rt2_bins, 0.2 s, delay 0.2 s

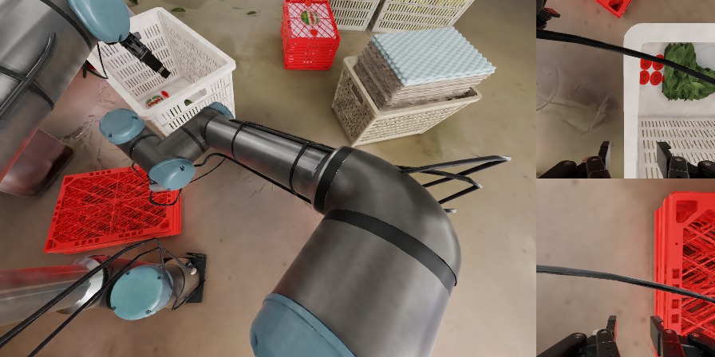R 331 284 147, 4 3 -100, -15 99 3, 39. L 558 274 406, 26 -28 -93, 73 69 0, 52. Camera 64 -2 756, 40 -4 -91, -3 -100 3

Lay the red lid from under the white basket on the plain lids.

0 128 128 128 128 128 128 145 128 128 128 128 128 128 103
